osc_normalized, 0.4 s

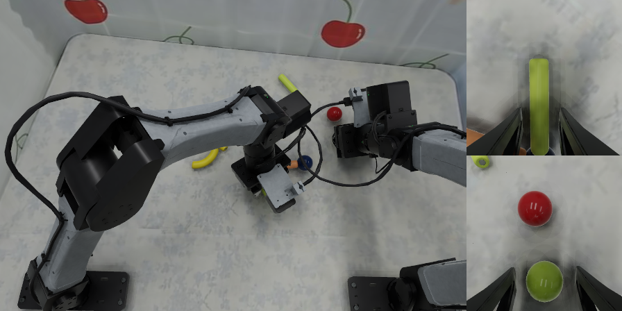R 330 -244 31, 49 10 -87, 19 -98 0, 59. L 214 -52 19, -22 -13 -97, -55 83 1, 38. Camera -11 2 696, 40 2 -92, 2 -100 -1

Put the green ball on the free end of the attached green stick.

[0.001, -0.001, 0.002, -0.001, 0.006, 0.000, -0.22, 0.001, -0.003, 0.002, 0.000, 0.000, 0.000, 0.24]
